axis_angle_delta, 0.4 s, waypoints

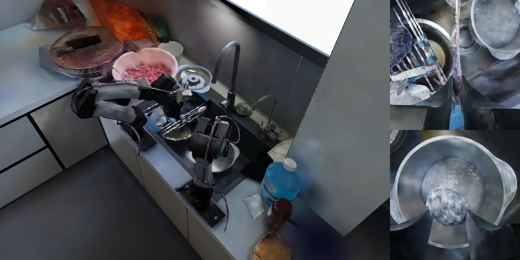R 238 -63 175, 44 48 -76, 67 -74 -8, 49. L 189 155 269, 57 -35 -74, -46 -88 6, 12. Camera -351 -604 1328, 40 47 -78, 76 -65 0

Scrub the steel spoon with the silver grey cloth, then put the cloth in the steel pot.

right position: 0.4 0.8 -6.4; rotation: -0.93 0.37 0.00 8.1; gripper: 0.7
left position: -0.6 4.4 -0.2; rotation: 0.20 0.00 0.98 17.1; gripper: 0.0
